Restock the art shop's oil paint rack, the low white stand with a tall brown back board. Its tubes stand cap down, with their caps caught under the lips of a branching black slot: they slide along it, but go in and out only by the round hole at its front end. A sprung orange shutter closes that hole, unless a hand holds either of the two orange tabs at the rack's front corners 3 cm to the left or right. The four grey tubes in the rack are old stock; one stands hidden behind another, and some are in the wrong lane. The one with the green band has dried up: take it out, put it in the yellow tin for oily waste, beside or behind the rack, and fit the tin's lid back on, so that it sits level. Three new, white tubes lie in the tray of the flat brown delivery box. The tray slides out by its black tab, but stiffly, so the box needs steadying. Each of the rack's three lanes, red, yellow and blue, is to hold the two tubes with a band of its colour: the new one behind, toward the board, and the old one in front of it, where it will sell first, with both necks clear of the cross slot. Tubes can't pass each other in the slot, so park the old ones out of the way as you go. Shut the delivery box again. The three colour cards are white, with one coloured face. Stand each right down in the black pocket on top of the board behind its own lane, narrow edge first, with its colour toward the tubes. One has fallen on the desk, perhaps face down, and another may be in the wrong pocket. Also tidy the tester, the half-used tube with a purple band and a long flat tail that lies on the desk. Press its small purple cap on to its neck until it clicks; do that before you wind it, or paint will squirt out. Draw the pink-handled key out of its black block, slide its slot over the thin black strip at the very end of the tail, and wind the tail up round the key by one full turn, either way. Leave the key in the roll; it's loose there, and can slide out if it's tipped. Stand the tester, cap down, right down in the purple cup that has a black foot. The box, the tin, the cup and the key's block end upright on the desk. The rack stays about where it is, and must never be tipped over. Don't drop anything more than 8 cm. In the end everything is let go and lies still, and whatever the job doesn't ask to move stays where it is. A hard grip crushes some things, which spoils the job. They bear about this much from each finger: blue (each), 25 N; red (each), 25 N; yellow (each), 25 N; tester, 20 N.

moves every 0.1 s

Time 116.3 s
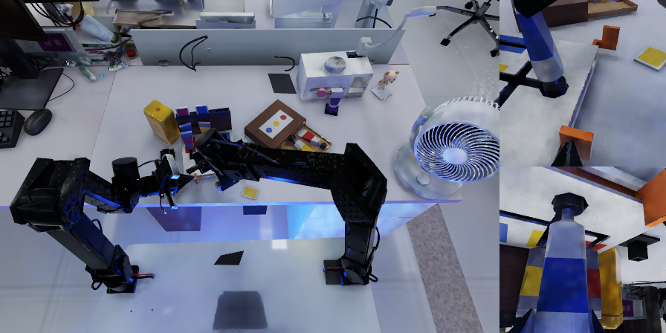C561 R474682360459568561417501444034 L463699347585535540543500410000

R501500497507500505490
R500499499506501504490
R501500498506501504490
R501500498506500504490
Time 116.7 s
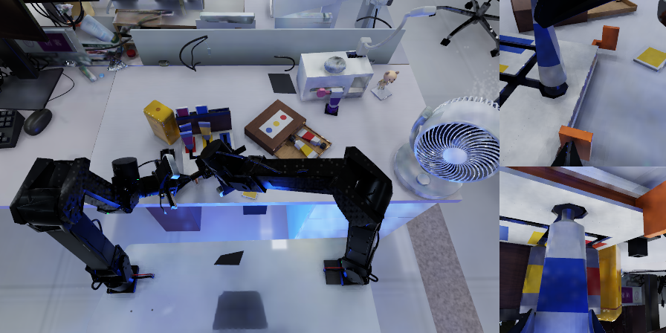C561 R475683359457562566417501444034 L463699347585535540543500410000

R499501500504500503490
R499503501
R499505501
R499505500
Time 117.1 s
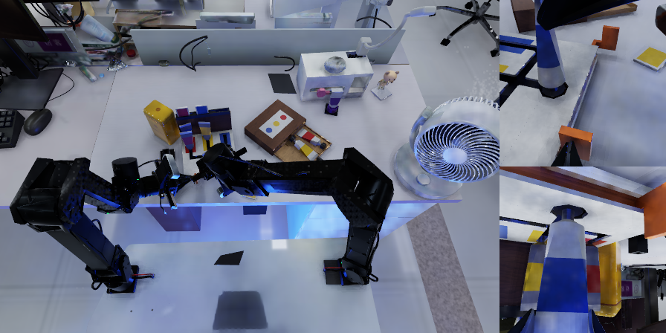C561 R475683358455558568417500444034 L463699347585535540543500410000

R499504500
R499502500
R499503501
R499503501
R499503501
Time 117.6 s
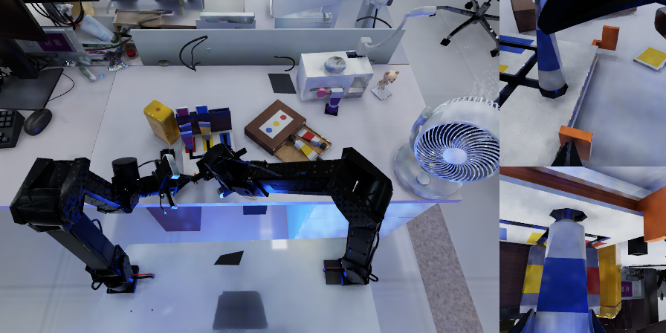C561 R475684358455558568417501444034 L463699347585535540543500410000

hold
hold
hold
hold
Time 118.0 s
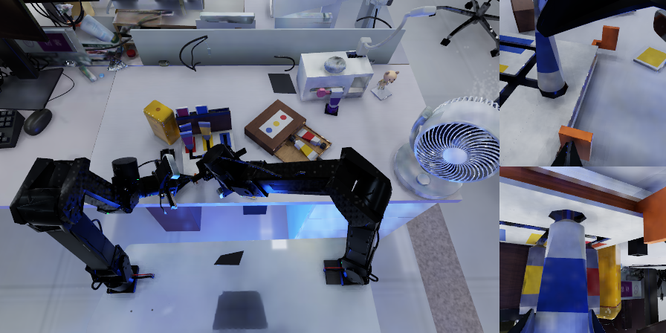C561 R474684359455558568417500444034 L463699347585535540543500410000

R500499504
R500498509
R500497511
R499497511
R498498513
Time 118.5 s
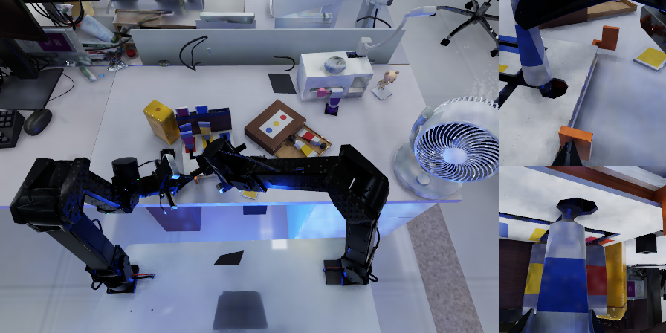C561 R474684363455558568417500445034 L463699347585535540543500410000

R497498516
R497498517500502500490
R497498516500505500490
R499499511500504500490
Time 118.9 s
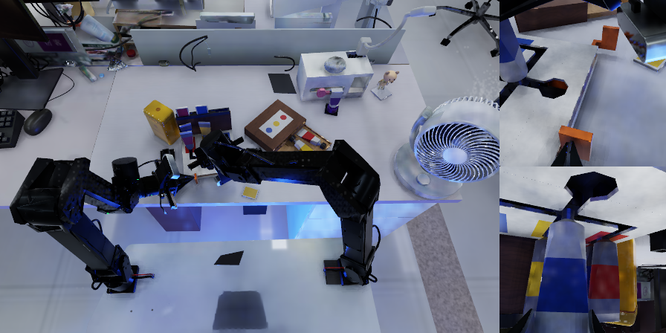C561 R473684368457558569415501447034 L463699347585535540543500410000

R501499505
R501499502
R504499501
R507499501
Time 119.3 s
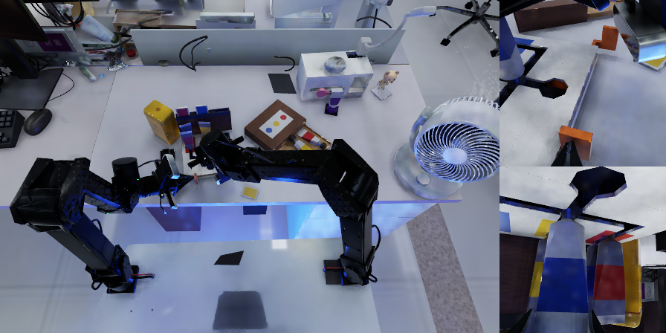C561 R473684369458558570415501448034 L463699347585535540543500410000

R509499501
R510497501
R510497501
R509497501
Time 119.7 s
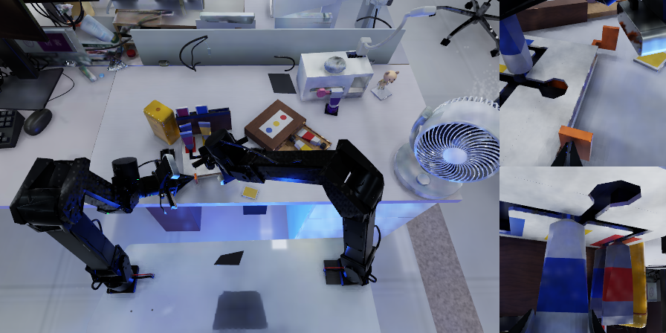C561 R476684369458559569414501448034 L463699347585535540543500410000

R507497501
R504497501
R502497500
R502497500
R502497501
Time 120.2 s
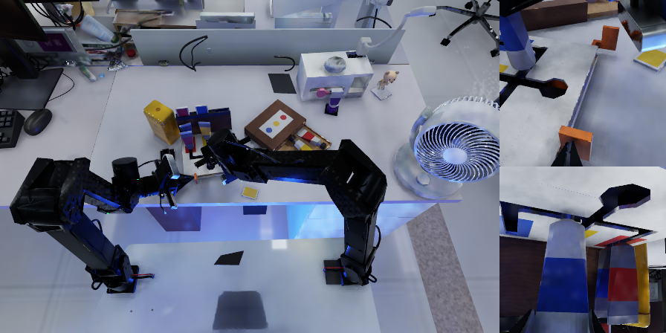C561 R478684369458559569414501448034 L463699347585535540543500410000

R501497501
R501497500
R501498500
hold
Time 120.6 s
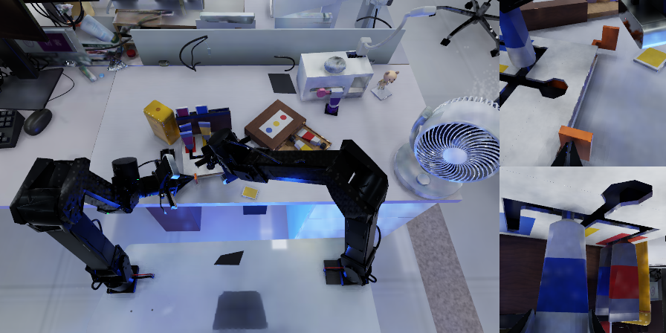C561 R478684369458558570414501448034 L463699347585535540543500410000

hold
hold
R506499501500503500490
R513500502500506500490
R518500503500509500490
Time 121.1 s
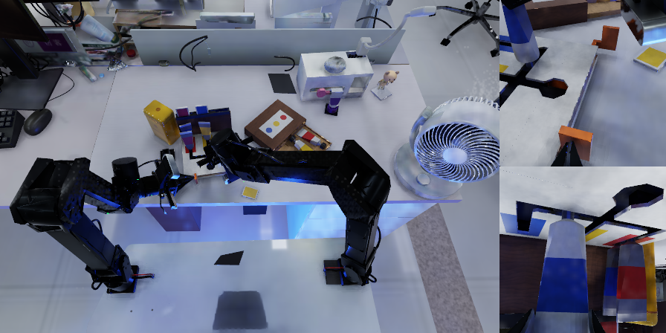C561 R481684370461559571413501451034 L463699347585535540543500410000

R519500503500510500490
R520500502500510500490
R520500502500510501490
R512499502500506501490
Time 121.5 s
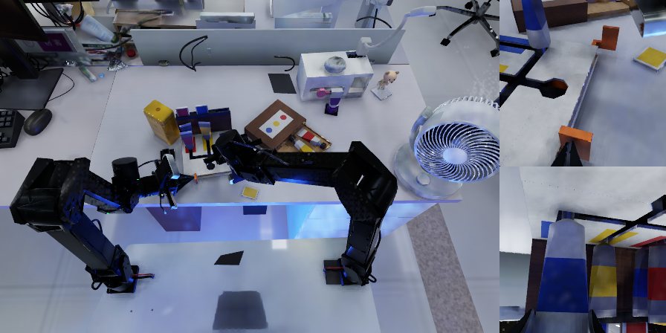C561 R487684371469558575408501461034 L463699347585535540543500410000

R505499501500503500490
R501499509
R499499518
R496498523
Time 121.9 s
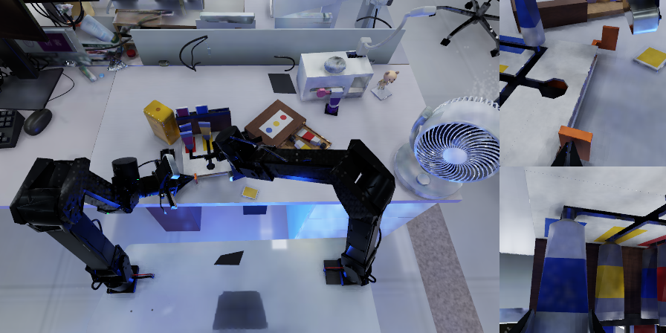C561 R487684374469559575408500462034 L463699347585535540543500410000

R496499524
R496498523 L489500499
R496498522 L480500497500501500500
R496499515 L483501496
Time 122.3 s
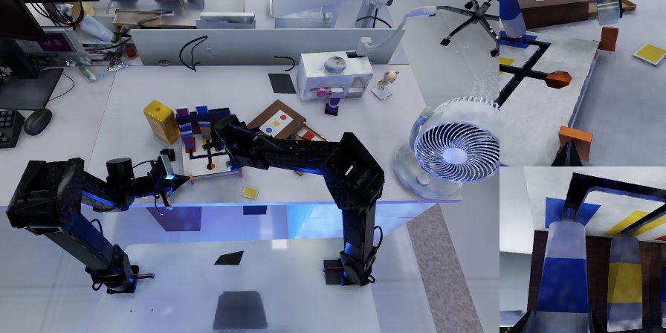C561 R486684381470559575407501462034 L460699346585534540543499409000

R497499511 L486499497
R498498510 L486497498
R498498509 L486497498
R498499508 L489498497
